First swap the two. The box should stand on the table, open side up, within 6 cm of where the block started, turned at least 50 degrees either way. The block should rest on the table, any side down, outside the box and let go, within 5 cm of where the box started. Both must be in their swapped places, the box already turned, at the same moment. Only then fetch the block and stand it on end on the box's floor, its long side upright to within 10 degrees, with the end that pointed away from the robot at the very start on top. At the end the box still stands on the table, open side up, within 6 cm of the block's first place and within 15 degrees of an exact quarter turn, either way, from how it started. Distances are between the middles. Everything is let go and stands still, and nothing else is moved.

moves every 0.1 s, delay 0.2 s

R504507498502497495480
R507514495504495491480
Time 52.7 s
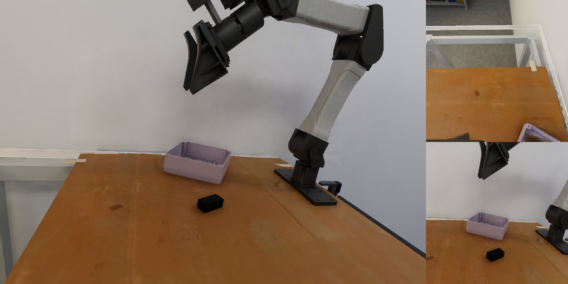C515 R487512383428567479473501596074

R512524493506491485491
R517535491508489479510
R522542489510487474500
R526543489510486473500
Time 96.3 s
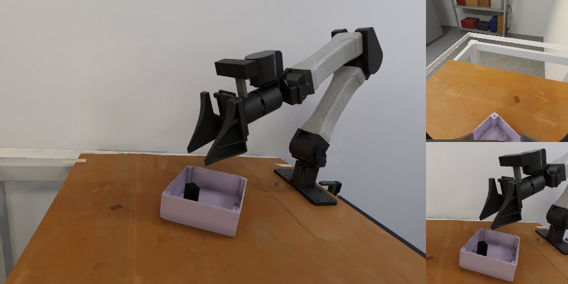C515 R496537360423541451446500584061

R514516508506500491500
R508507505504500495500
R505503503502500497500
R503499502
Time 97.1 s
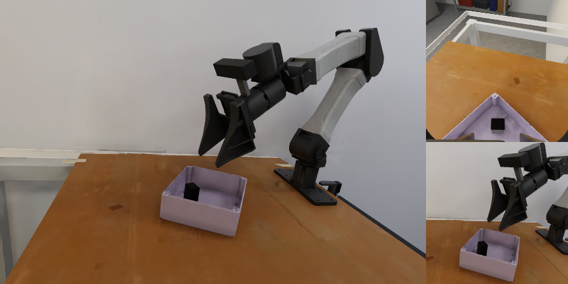C515 R502541364430555455446500584060

R497493498
R498496499
R499498499
hold
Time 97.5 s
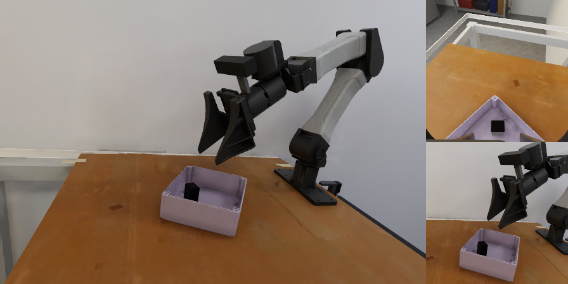C515 R501540364429554455446500584060

hold
hold
hold
hold
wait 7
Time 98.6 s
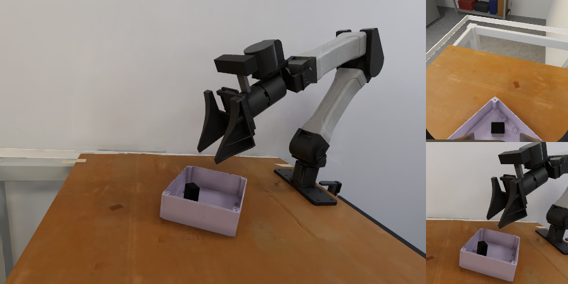C515 R501539363429553454446500584060

done
